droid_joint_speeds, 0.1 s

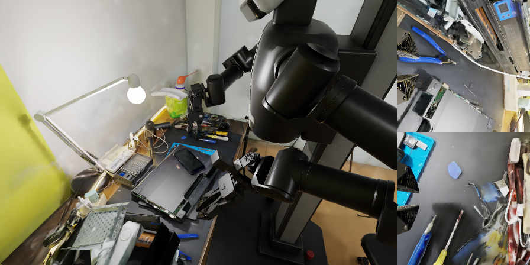R joints -42 -45 77 -119 -144 -46 -76, 350 -139 44, 4 5 -100, -91 -42 -6, 17. L joints 66 23 -3 -149 31 23 50, 190 303 100, 63 35 -69, 36 -92 -14, 22. Camera 85 662 717, 23 -76 -61, -96 -29 0

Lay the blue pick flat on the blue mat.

[-0.17, 0.21, 0.06, 0.21, -0.30, -0.75, 0.03, 0.82, 0.00, 0.00, 0.00, 0.00, 0.00, 0.00, 0.00, 0.75]
